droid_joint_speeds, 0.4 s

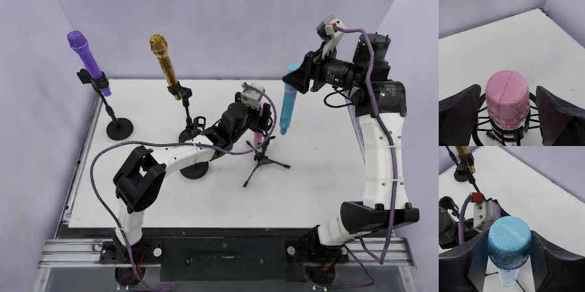R joints 2 88 117 -51 -44 -8, 364 -177 448, 65 71 -26, 71 -69 -12, 45. L joints -49 113 85 20 -13 -10, 421 -127 229, 80 -58 -14, -57 -81 14, 66. Camera -162 14 960, 51 0 -86, 0 -100 0

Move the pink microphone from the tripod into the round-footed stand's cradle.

[0.00, 0.00, 0.00, 0.00, 0.00, 0.00, 1.00, 0.00, 0.00, 0.00, 0.00, 0.00, 0.00, 0.33]
